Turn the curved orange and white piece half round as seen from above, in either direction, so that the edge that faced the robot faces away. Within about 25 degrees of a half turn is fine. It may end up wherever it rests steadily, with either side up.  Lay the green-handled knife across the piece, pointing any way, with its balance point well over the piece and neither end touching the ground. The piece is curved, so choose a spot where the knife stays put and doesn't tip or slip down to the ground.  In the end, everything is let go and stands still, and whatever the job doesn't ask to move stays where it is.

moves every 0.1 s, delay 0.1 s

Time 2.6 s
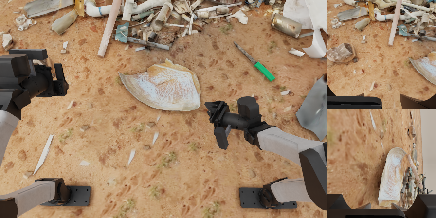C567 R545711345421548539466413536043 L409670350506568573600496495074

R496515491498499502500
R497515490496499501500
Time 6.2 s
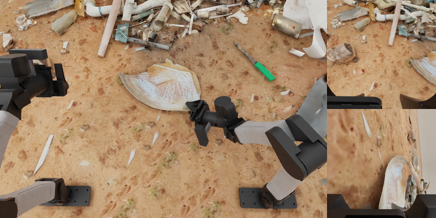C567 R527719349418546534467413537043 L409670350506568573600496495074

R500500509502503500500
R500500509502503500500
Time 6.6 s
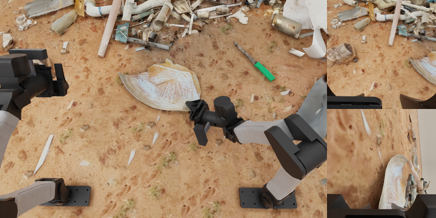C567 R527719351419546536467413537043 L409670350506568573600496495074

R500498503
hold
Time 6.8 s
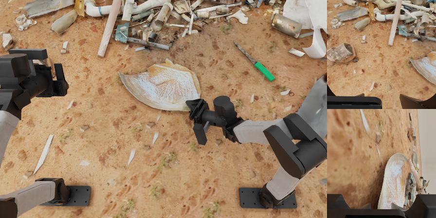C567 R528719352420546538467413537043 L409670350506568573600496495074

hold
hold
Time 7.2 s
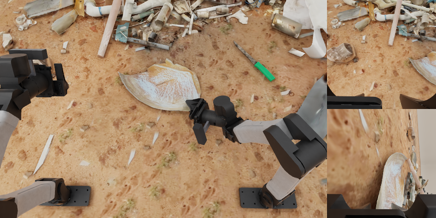C567 R527719352420546538468413536043 L409670350506568573600496495074

R500500499502499506460
R500499499503499508470
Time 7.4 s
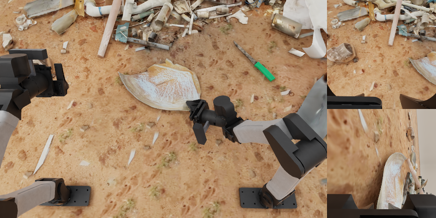C567 R527718352419544539469412536021 L409670350506568573600496495074

R502499496503499510489
R504509489499498508494
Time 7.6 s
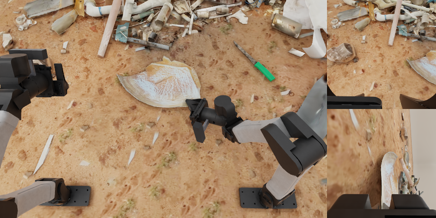C567 R526714355417537542474408529005 L409670350506568573600496495074

R505513487497497508500
R503501489498496509500
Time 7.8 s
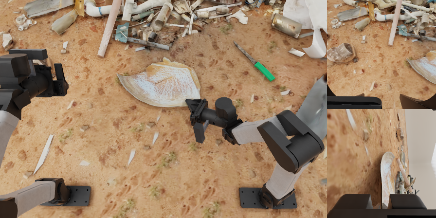C567 R526715355416533543478407528004 L409670350506568573600496495074

R502490490500496509500
R502476488502496511497
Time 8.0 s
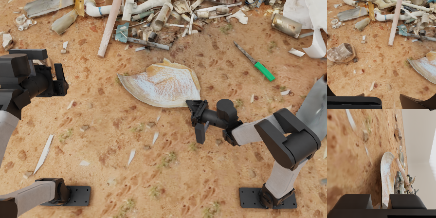C567 R526716354415530543482406529004 L409670350506568573600496495074

R502464487504497513497
R505463483506506511497
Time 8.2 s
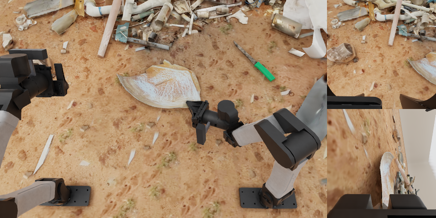C567 R526716352414528542485407532004 L409670350506568573600496495074

R506461481508515508497
R508461481509524506497
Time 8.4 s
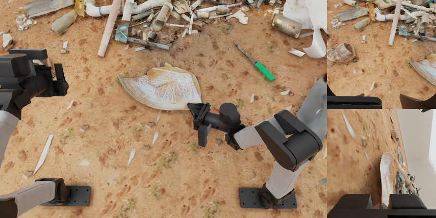C567 R527716349415528544488407534004 L409670350506568573600496495074

R509462483510530505497
R515464490510535505497
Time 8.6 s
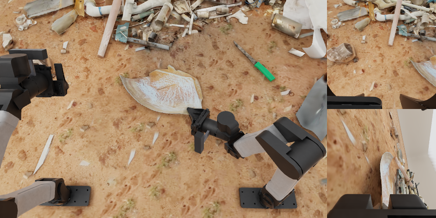C567 R525714342420528553490407535004 L409670350506568573600496495074

R522468496510540504497
R527471498510542504497
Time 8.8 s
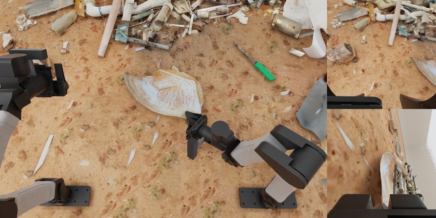C567 R525712340426528561493406534004 L409670350506568573600496495074

R530473498509543504497
R530475498508543505497
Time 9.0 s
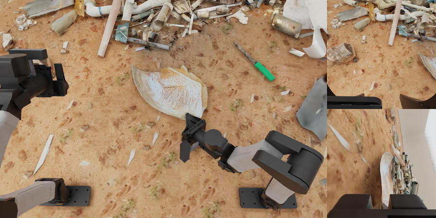C567 R526711337438527573496405532004 L409670350506568573600496495074

R529478500507544505497
R526483500506543504497
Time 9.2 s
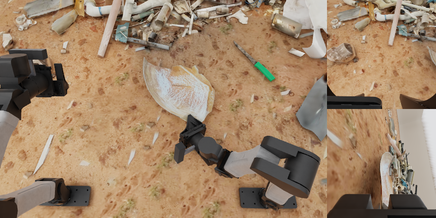C567 R528709335451524584503404529004 L409670350506568573600496495074

R525492497504543501497
R528501494501542498497
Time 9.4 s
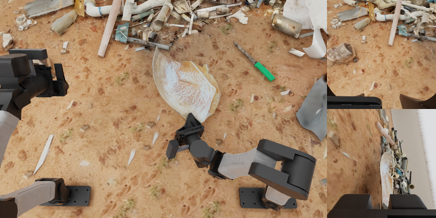C567 R529706335467519592513404524004 L409670350506568573600496495074

R530504491500541496497
R528503492500536495497
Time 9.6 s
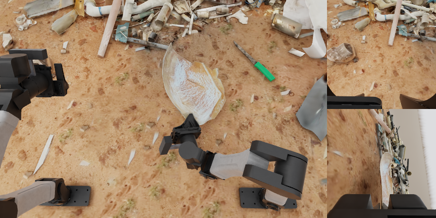C567 R530706333488519598520404521004 L409670350506568573600496495074

R525504492500531494497
R520508492499524493497
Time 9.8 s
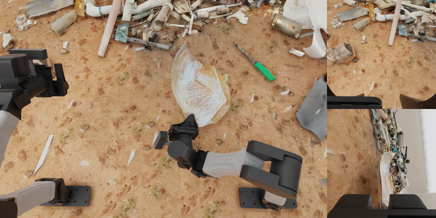C567 R531706333500519598523404518004 L409670350506568573600496495074

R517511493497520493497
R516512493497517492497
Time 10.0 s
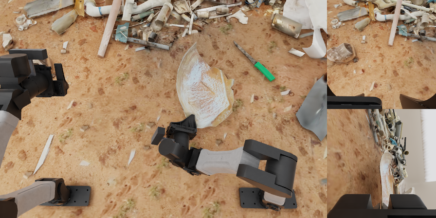C567 R531707332512520597526405516004 L409670350506568573600496495074

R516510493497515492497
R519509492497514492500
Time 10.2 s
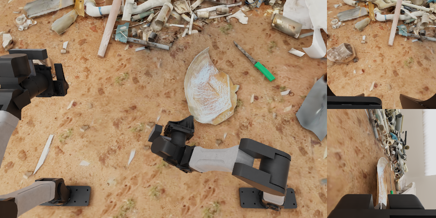C567 R531708332520520596528405514000 L409670350506568573600496495074

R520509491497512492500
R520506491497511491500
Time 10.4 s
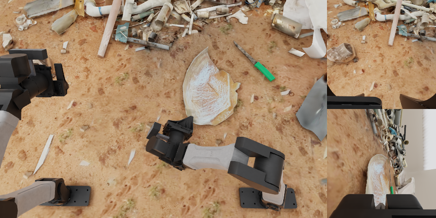C567 R531709331524521595529405514000 L409670350506568573600496495074

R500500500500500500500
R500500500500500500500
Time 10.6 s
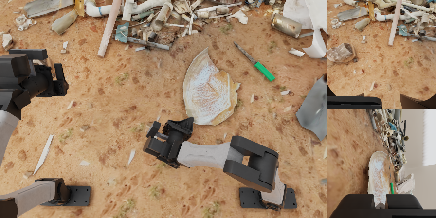C567 R531710330529521593528405513000 L409670350506568573600496495074

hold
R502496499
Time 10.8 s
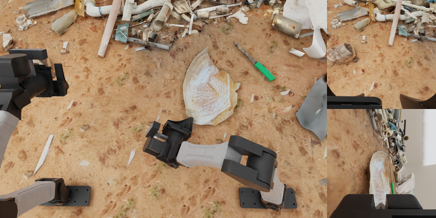C567 R531710331528521594529405512000 L409670350506568573600496495074

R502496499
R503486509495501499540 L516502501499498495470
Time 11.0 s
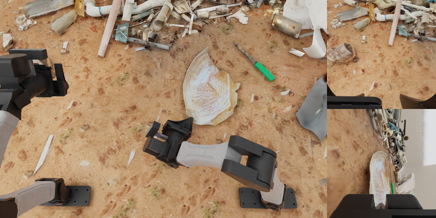C567 R531710331528521594529405512000 L409670350506568573600496495074

R505475519491503499540 L531504503498495490470
R513465539483505500537 L556507503496491482483
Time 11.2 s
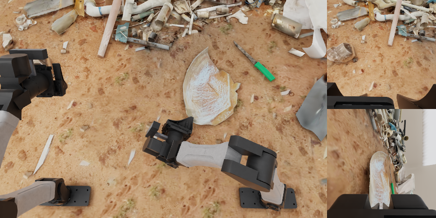C567 R530709331528521594529405513018 L411670350508568573600495495050

R525461555474508500515 L571510504494486477505
R542468566466508501500 L581514502491482474500
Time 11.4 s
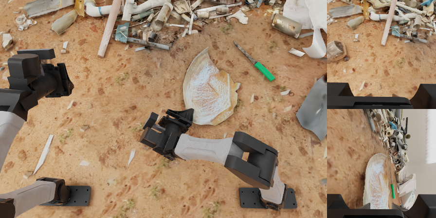C567 R530703341533529590534408518045 L424670350514568572599484496045

R550477568461506503500 L585516500490479473500
R559495560458502505500 L586516495490476473500
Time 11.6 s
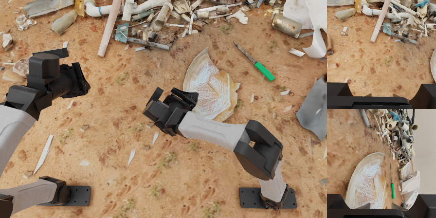C567 R535697351537539585540411523044 L435672349518570570597475500044

R562511551456499507500 L586515492491475473500
R566529541455497510500 L584514488491474474500
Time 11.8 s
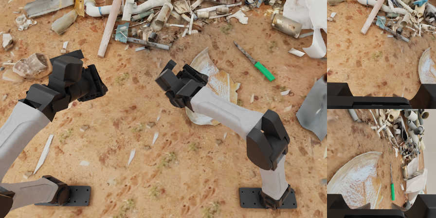C567 R547690367538555575550420533044 L453675345523571567591461511044

R568538534456495513500 L584515486492475475500
R573536524460494519500 L582516482493475476500
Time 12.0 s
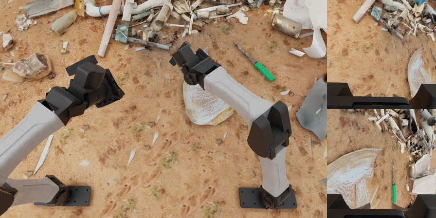C567 R555693375536565567555428541044 L464677342525571565587454518044

R573530518465493524500 L582517479494476477500
R574524511471493528500 L580519475495476478500
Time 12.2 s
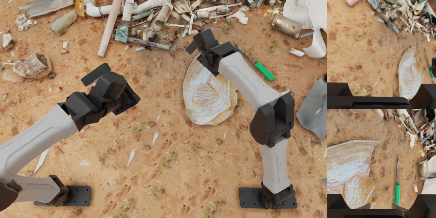C567 R569696381530578555563440550044 L477679337527571565580446526044

R572521508477493531500 L579520473496477478500
R571520500482492533500 L576524471498478478500
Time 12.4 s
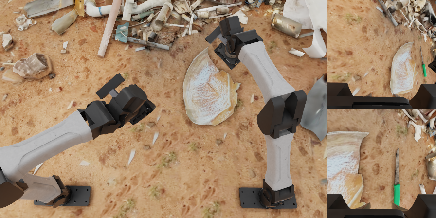C567 R583698386520586547571454553044 L491682330529571564572440534044

R570519496486492534500 L574527470500478477500
R568514490492492535500 L570538481504479479500
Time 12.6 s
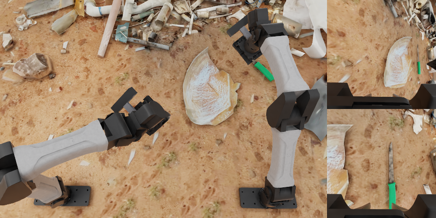C567 R598699389507590543578468554044 L503687323531569565564434539044

R567509488497493536500 L568546492508479480500
R537519489497492528500 L549550511511482483500
